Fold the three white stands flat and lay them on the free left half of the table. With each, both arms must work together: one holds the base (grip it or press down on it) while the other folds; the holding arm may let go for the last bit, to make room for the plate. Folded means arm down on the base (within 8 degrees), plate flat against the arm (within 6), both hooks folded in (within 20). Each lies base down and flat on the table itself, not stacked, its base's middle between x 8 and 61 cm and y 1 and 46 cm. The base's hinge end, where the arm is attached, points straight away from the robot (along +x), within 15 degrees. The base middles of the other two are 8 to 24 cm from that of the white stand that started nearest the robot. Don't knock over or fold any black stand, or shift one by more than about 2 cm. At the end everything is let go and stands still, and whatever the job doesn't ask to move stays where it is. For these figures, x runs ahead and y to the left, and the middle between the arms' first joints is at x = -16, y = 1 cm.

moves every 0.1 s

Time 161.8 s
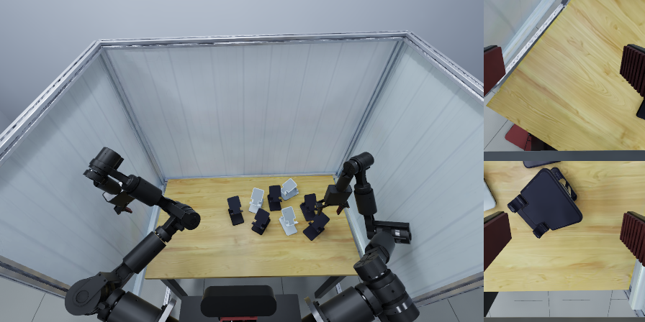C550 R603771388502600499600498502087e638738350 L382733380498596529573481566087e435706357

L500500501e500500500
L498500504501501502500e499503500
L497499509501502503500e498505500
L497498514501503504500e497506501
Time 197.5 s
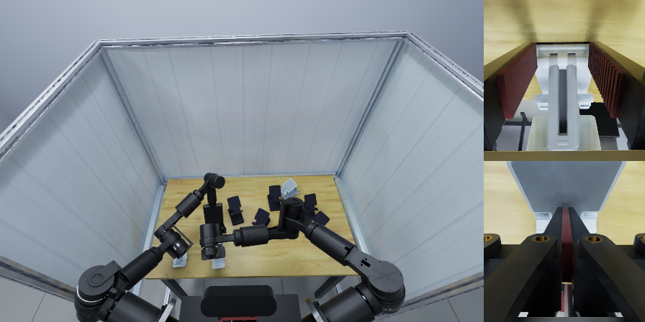C550 R465797347496595530599500513000e544715346 L463808363507581441599501513043e415741348

R499504515e502492505
R500503511e501492504
R501485499
R501468488
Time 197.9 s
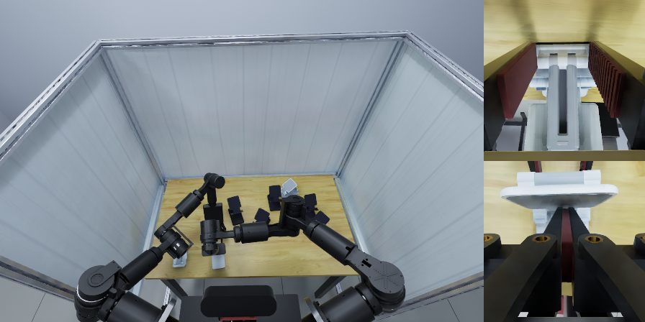C550 R465795350497595530599500512000e544711347 L463808363507581441599501513043e415741348

R500455490
R500450494
R498461512
R496473527
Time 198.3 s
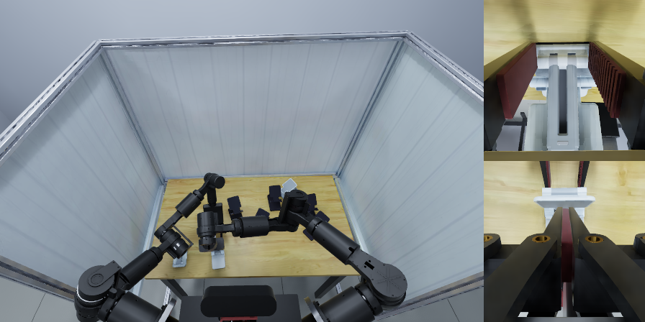C550 R465778350496595530599500514000e543703348 L463808363507581441599501513043e415741348

R497479534e504478507
R497481533e504478506
R498493520
R500507506
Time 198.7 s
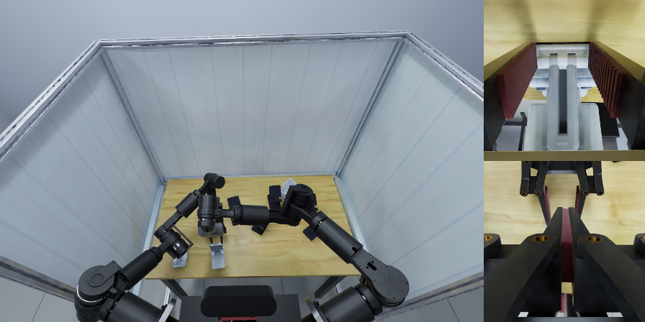C550 R464773361496595531599500512000e544697350 L463808363507581441599501513043e415741348

R500514500
R500515499
R500514499
R500514499
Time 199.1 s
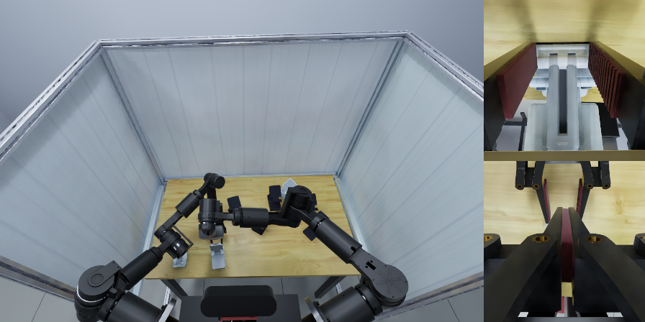C550 R464778361496595530599500512000e545700350 L463808363507581441599501513043e415741348

R501515500
R501515499
R500515499
R500514499e500501500
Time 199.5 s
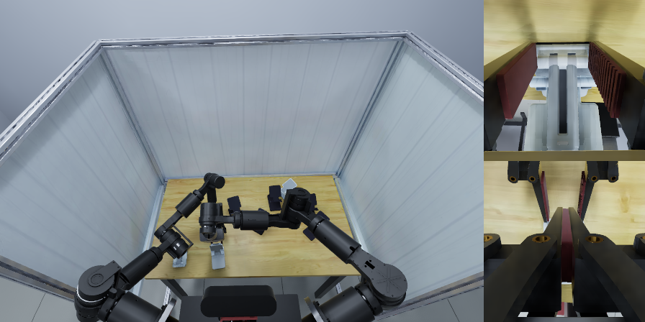C550 R464785360496595530599500512000e545703350 L463808363507581441599501513043e415741348

R501512495e500500500
R502510491
R501509489
R501509488
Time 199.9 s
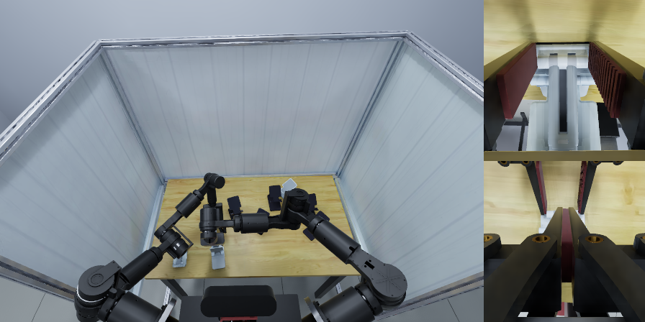C550 R464788358496595531599500512000e545704349 L463808363507581441599501513043e415741348

R501507491
R501507491
R501508490
R501509488
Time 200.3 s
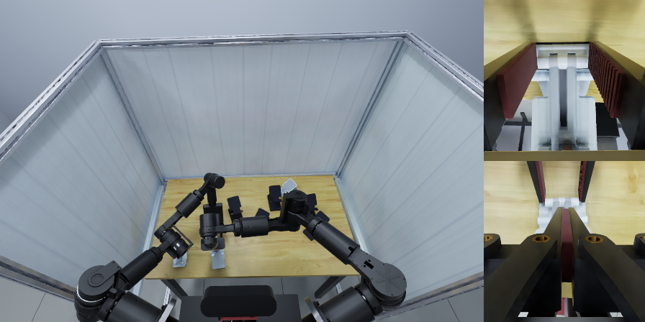C550 R465791354496595531599500512000e545706349 L463808363507581441599501513043e415741348

R501509488
R500507491
R501509493
R501512494e499500499
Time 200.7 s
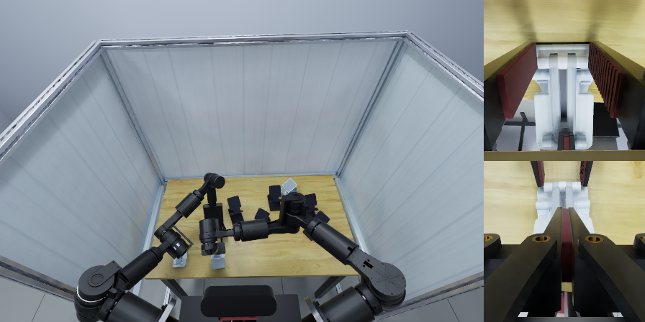C550 R465795349496595530599500512000e544708348 L463808363507581441599501513043e415741348

R501514494e499501498
R500513495
R501514495
R501514495
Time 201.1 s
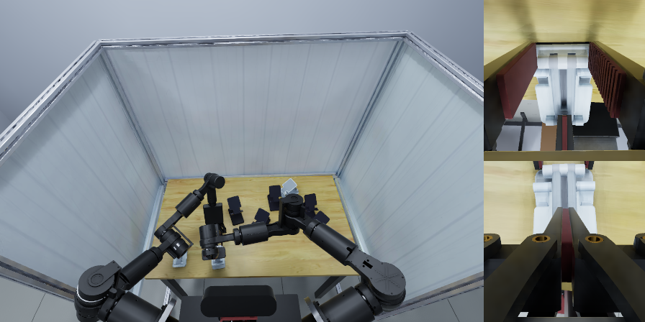C550 R465800347496595530599500513000e544709347 L463808363507581441599501513043e415741348

R500509496
R500510497
R501512498
R501509498
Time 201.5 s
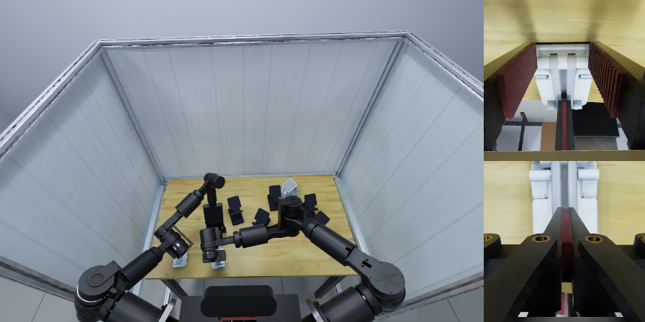C550 R465805346496595530599500513000e544711346 L463808363507581441599501513043e415741348

R500504499
R500483500
R500465500
R511455509500500500540
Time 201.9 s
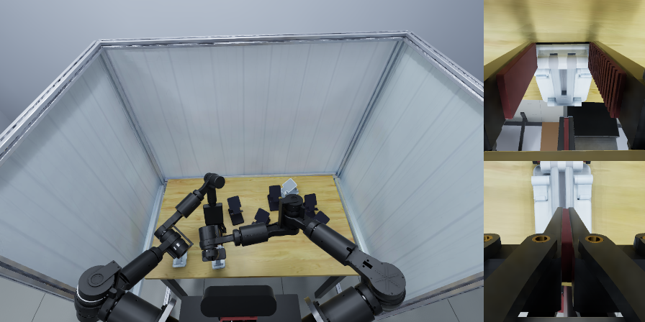C550 R467797346496595530599500512003e545708348 L463808363507581441599501513043e415741348

R524453516500500500540
R530453521500500500540
R530452520500500501540
R530452520501501501540
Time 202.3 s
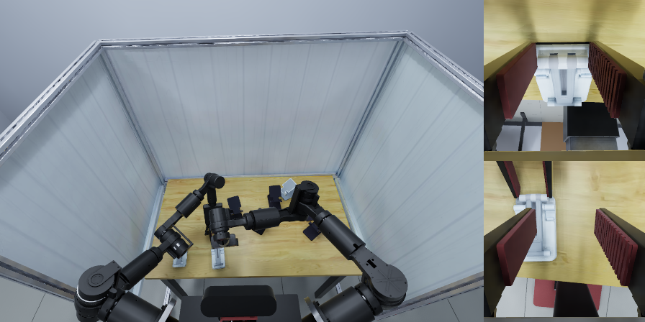C550 R478778354496595530599500513058e554699357 L463808363507581441599501513043e415741348

R530453520501501500529
R518472512500500500513
R505490505
R500498501
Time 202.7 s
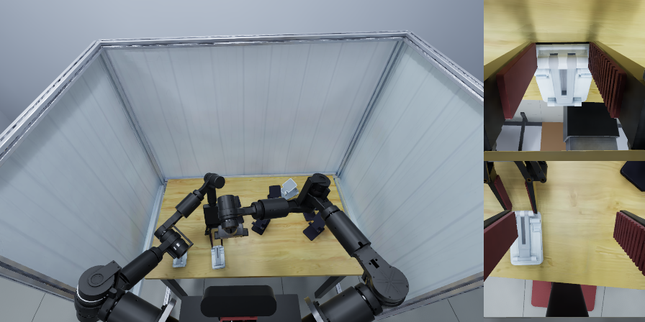C550 R484768358496595531599500512078e560693361 L463808363507581441599501513043e415741348

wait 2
L491492500
L482483500
L479480499
L479479500
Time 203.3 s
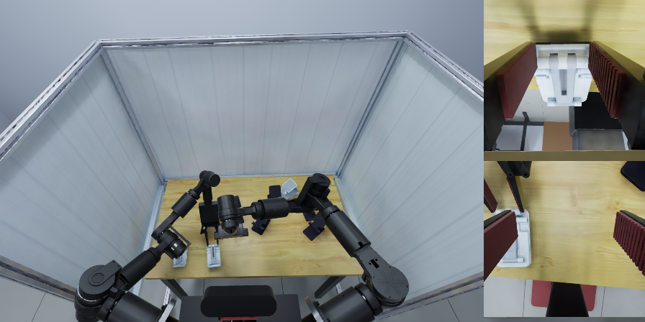C550 R484768358496595531599500512078e560693361 L457802362507581442599501512043e411743348

L487488500
L496497501e493499502
Le495499502
hold
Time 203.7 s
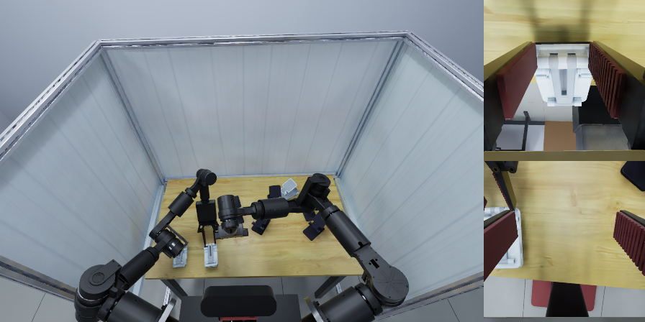C550 R484768358496595531599500512078e560693361 L455800362507581442599500512043e409743349

hold
L496502500e499503498
L485509501500502499490e498509494
L473516500501504499490e498516489
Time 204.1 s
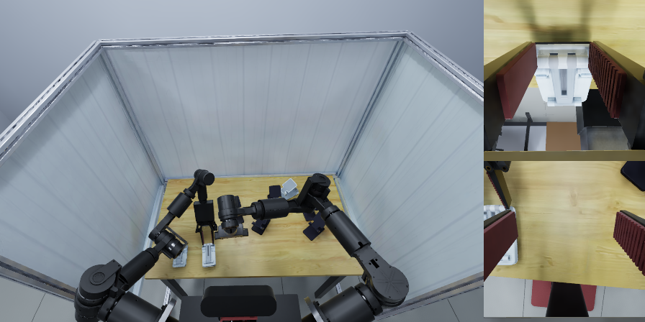C550 R484768358496595531599500512078e560693361 L450803363506581442599499510043e408745347

L466520497500504501490e498519485
L468518495499503501490e498517486
L478512495e498512490
L491505497e499505495
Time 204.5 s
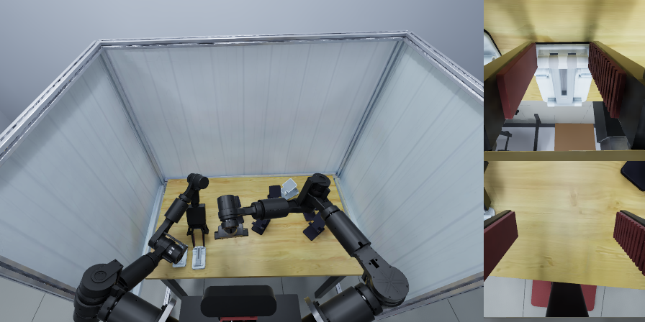C550 R484768358496595531599500512078e560693361 L439808362504581442600500507043e407751343

L498501499
hold
hold
hold
L500500500500500500520
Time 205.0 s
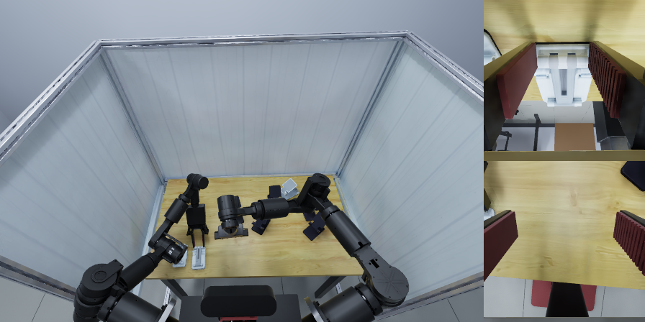C550 R484768358496595531599500512078e560693361 L439808362504581442600500507044e407751343

L500500500500500500520
L500500500499500500517
L500500500500500500505
hold
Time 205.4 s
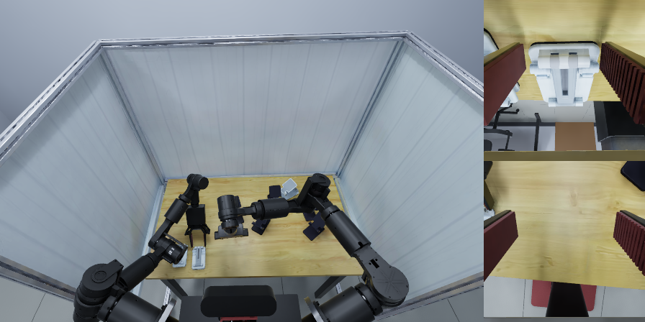C550 R484768358496595531599500512078e560693361 L439809361504581441600500507061e407751343

hold
hold
L500489508
L499478516
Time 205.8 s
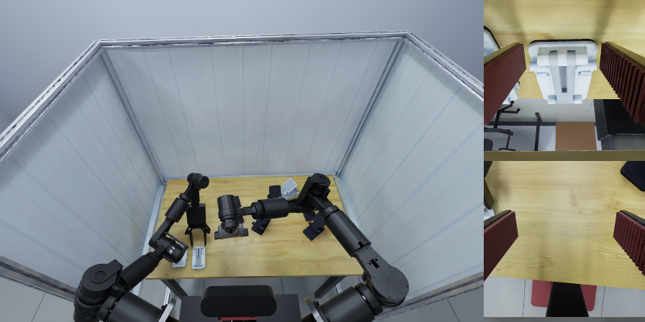C550 R484768358496595531599500512078e560693361 L439806363503581441600501506061e408749344

L499472520
L499472521
L500484513e497483514
L500494505e496493506
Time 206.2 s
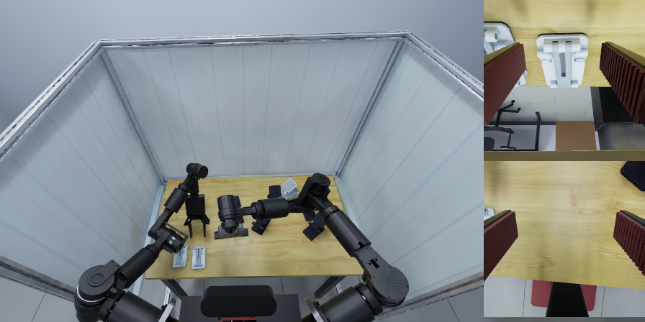C550 R484768358496595531599500512078e560693361 L439797369503581441600500506061e408742350

hold
hold
hold
R502501506500502500500e501499501
R509505524500508499500e506497503
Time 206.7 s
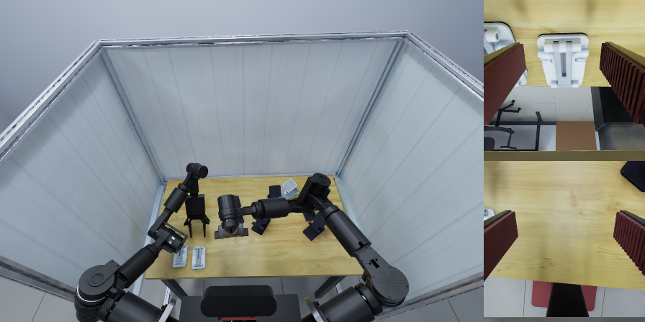C550 R484768359496595531599500512078e560693361 L439797369503581441600500506061e408742351

R520509547499516498500e513495506
R534511569499524497500e520493509
R549512585499530497500e526491511
R564511595500533498500e530490511
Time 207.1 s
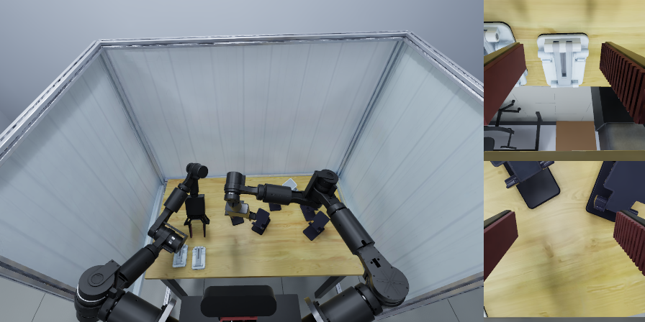C550 R499774389511596527597496475078e569690365 L439797369503581441600500506061e408742351

R579509598501536498500e533489511
R590505595502537499500e533488509
R596501586503536500500e532489507
R597498573503533500500e530490506
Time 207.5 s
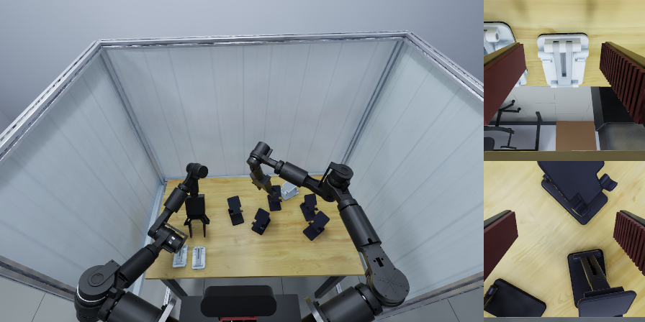C550 R534776426525595521572496431078e581686369 L439797369503581441600500506061e408742351

R589496557503528500500e525491504
R571495540503521500500e520493502
R544496523502512500500e513496501
R518498509501505500500e505498500
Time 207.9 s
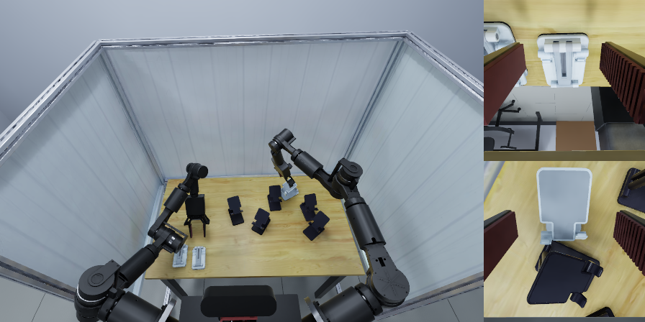C550 R559774442530594517552499415078e588684370 L439797369503581441600500506061e408742351

R503500502
hold
hold
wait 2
R506520505501500499500e501510501
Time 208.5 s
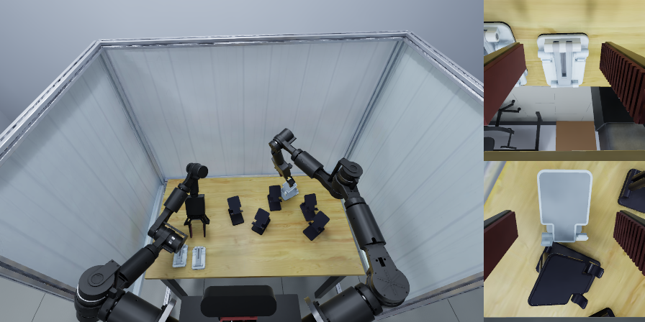C550 R559775442529594518552500415078e588685370 L439797369503581441600500506061e408742351

R519556513502501498500e500529502
R525566512501501497500e499534501
R516538504e498519500
R504510499
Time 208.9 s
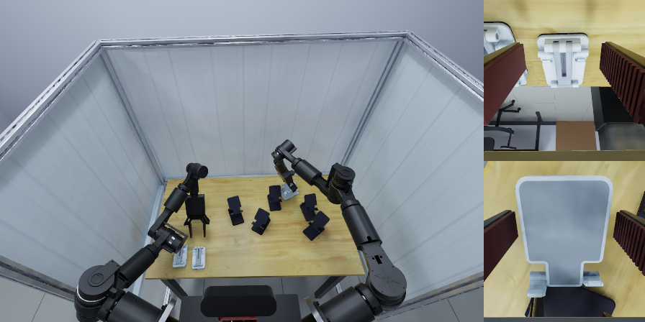C550 R567793446533593518551499414078e588693370 L439797369503581441600500506061e408742351

hold
hold
hold
hold
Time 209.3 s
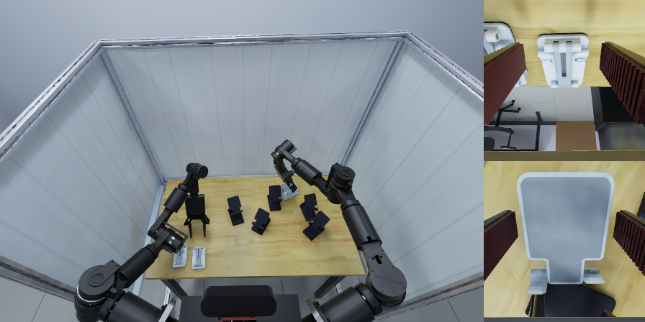C550 R566793446533593518551499414078e588693370 L439797369503581441600500506061e408742351

R500500500500500500477
R500500500500500500477
R500501500500500500484
R500501500500500500493
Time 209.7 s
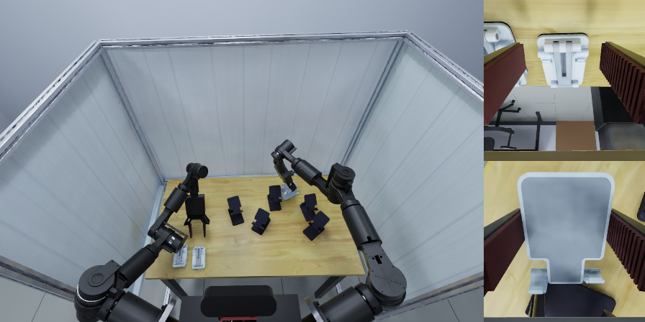C550 R566793446533593518551499414064e588693370 L439797369503581441600500506061e408742351

R500500500500500500493
R500500500500500500493
R500497500
R500494500
R502481502
R504469504
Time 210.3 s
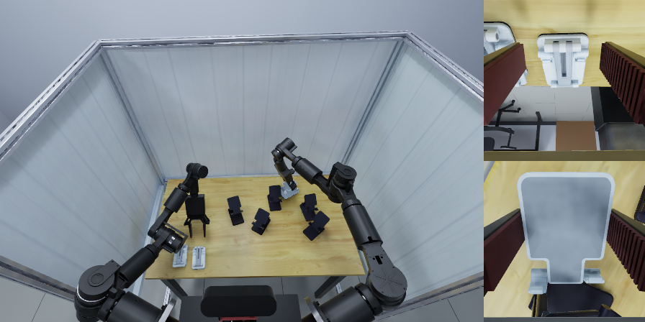C550 R566788447532593519551499414064e589690370 L439797369503581441600500506061e408742351

R504456506
R505449507
R505444507
R505443507
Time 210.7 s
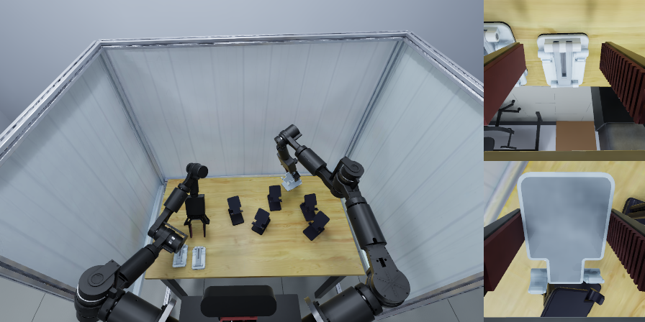C550 R568768449532593519552499415064e588681370 L439797369503581441600500506061e408742351

R499443502
R494444496
R495466497
R498488500
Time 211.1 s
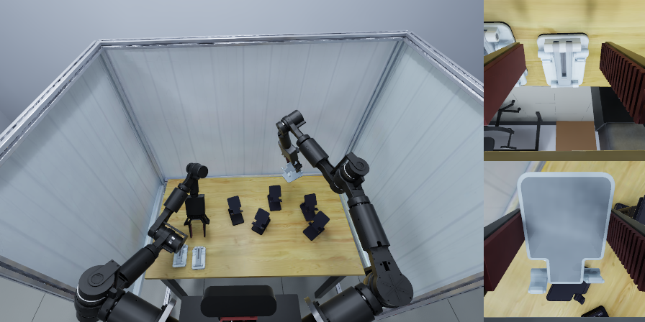C550 R566750448531593519552500414064e585672368 L439797369503581441600500506061e408742351

hold
hold
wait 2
R492501497500498500490e497501500
R470503488499493499490e491503499
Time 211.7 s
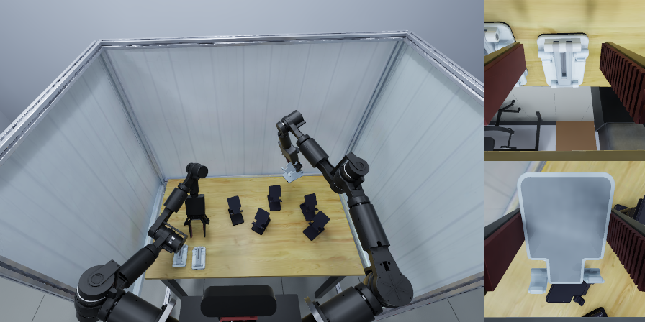C550 R566750448532593519552500414064e586672368 L439797369503581441600500506061e408742351

R441504475498486499490e482506498
R417505461497479499490e476509497
R405503448497474499490e472511496
R400501436498472500490e470512494
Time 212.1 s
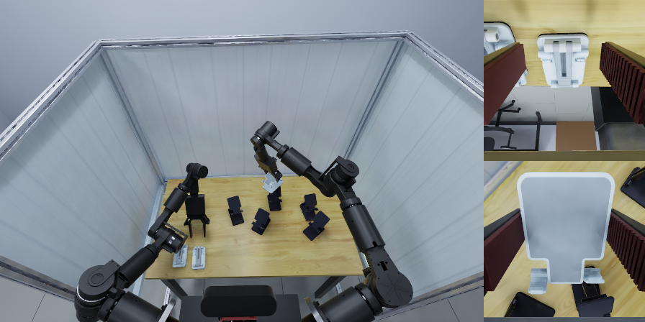C550 R537752433528593524573496432064e577675366 L439797369503581441600500506061e408742351

R403497428499472500490e469512493
R413493425501472501490e470512492
R426490428502474502490e474511492
R442489436502478502490e477510492
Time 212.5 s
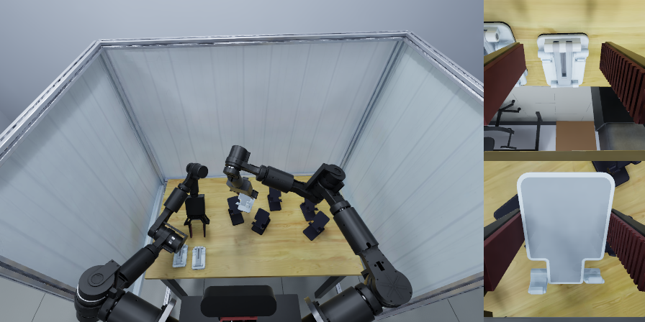C550 R501749402515593534594498465064e565679363 L439797369503581441600500506061e408742351

R458491450501484502490e481508493
R476494469501491502490e489505495
R490497487501496501490e496502498
R498499498
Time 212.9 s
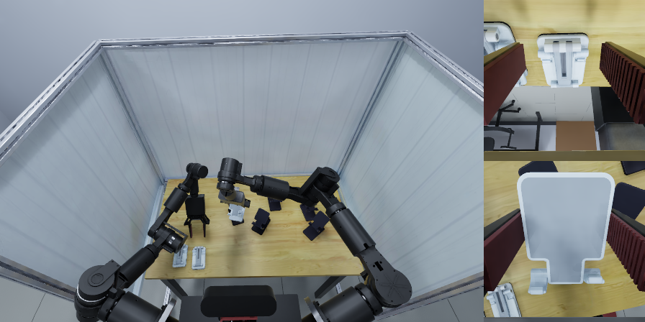C550 R490746388507593537598500480064e560682361 L439797369503581441600500506061e408742351

hold
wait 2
R494513494500499499490e494508498
R479544478500494497490e482528492
R462578453501488497490e469551483
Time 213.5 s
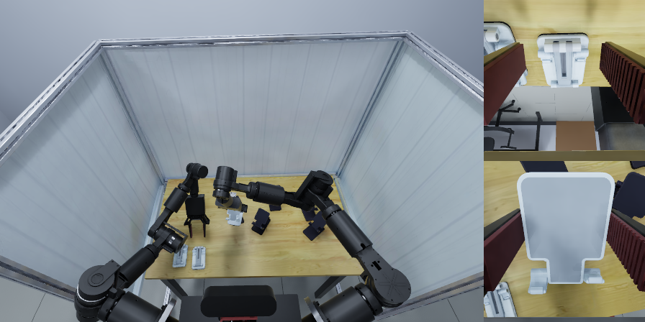C550 R485758383508592538599498484064e555689358 L439797369503581441600500506061e408742351

R451596427500483498490e463565473
R448592409498480500490e464566464
R454572410498482502490e470555463
R470543435498488503490e481535473
